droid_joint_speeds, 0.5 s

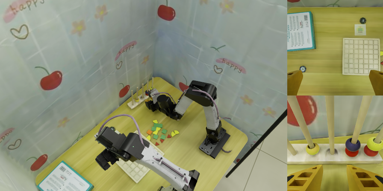R joints 13 111 34 53 22 7, 443 -188 57, 91 -16 -37, -17 -99 2, 32. L joints 12 76 98 -83 7 12, 272 271 320, 49 0 -87, -2 -100 -1, 94. Camera -75 471 1211, 39 -46 -80, -76 -65 0

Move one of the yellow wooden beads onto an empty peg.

[0.07, 0.29, 0.26, 0.04, -0.02, -0.02, 0.66, 0.00, 0.00, 0.00, 0.00, 0.00, 0.00, 0.00]
